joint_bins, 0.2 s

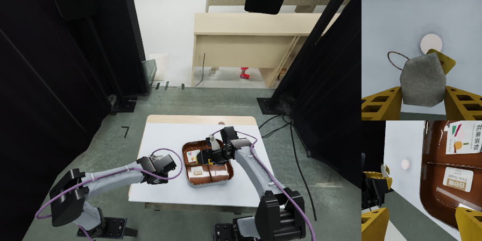R joints 10 86 65 -56 -39 3, 275 -155 167, 7 65 -76, 23 -75 -62, 69. L joints -55 97 65 -49 -11 -60, 215 63 81, 25 0 -97, 11 -99 3, 41. Camera -46 -70 870, 63 4 -78, 4 -100 -2

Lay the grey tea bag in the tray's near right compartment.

131 124 100 179 87 158 187 140 106 111 153 155 144 102
